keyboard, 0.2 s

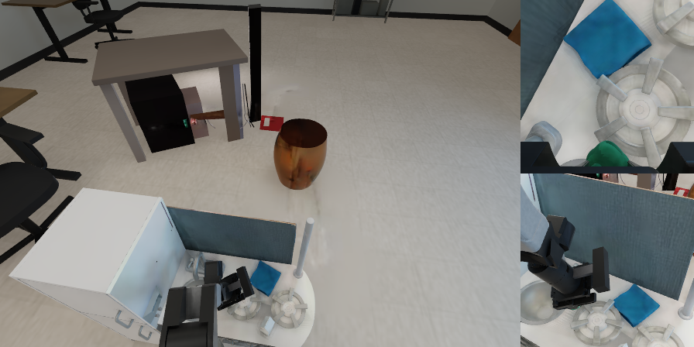R -132 969 304, 29 89 36, 37 25 -90, 38. Camera 1031, 0 73 69, 100 0 0

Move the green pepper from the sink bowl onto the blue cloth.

> d46 r7 w22 k1 q9 l6 x6
